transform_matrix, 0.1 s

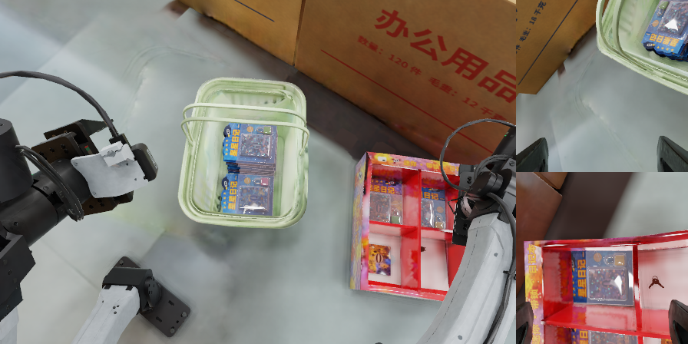R 490 -232 199, 38 -28 -88, -87 -43 -23, 89. L 188 277 357, 76 23 -61, -33 -67 -67, 69. Camera 148 2 783, 28 20 -94, 58 -81 0
right matrix: 0.312 -0.873 0.376 0.490 -0.858 -0.429 -0.284 -0.232 0.409 -0.234 -0.882 0.199; gripper: 0.089
left matrix: 0.557 -0.331 0.762 0.188 -0.710 -0.667 0.229 0.277 0.432 -0.668 -0.606 0.357; gripper: 0.069

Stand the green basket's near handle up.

done
